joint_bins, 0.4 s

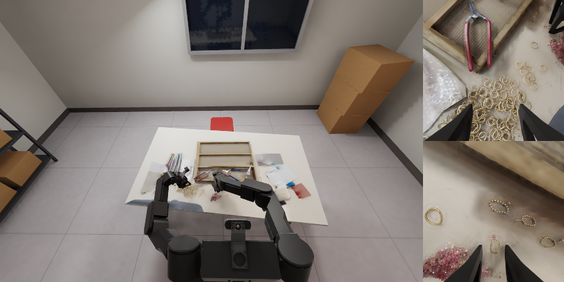R joints -63 -2 92 -57 -79 -36 70, 491 55 14, 0 1 -100, 42 -91 -1, 23. L joints 37 -34 -15 61 56 -59 -73, 516 282 97, 26 -55 -79, -83 -55 11, 49. Camera -122 73 1216, 68 3 -74, 1 -100 -3

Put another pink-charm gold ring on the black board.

128 128 129 128 127 128 127 63 128 128 128 128 128 128 128 127
